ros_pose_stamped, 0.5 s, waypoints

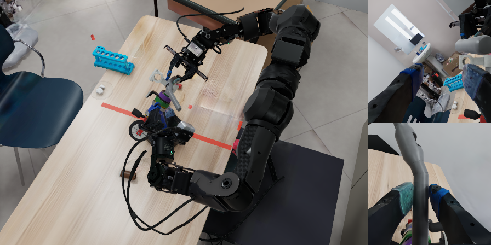R 307 42 320, 21 98 -6, 91 -17 37, 15. L 273 173 368, 38 -91 17, -57 -38 -73, 39. Camera -20 739 1240, 21 -52 -83, -93 -38 0
right_pose: {position: {x: 0.3075, y: 0.0417, z: 0.3203}, orientation: {x: -0.470, y: -0.558, z: -0.604, w: 0.320}}
right_gripper: {position: 0.0147}
left_pose: {position: {x: 0.2727, y: 0.1731, z: 0.3684}, orientation: {x: 0.348, y: -0.542, z: 0.754, w: 0.129}}
left_gripper: {position: 0.0387}

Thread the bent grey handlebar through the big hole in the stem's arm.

right_pose: {position: {x: 0.3238, y: 0.0527, z: 0.3303}, orientation: {x: -0.449, y: -0.552, z: -0.623, w: 0.323}}
right_gripper: {position: 0.0000}
left_pose: {position: {x: 0.2728, y: 0.1732, z: 0.3685}, orientation: {x: 0.348, y: -0.543, z: 0.754, w: 0.129}}
left_gripper: {position: 0.0394}
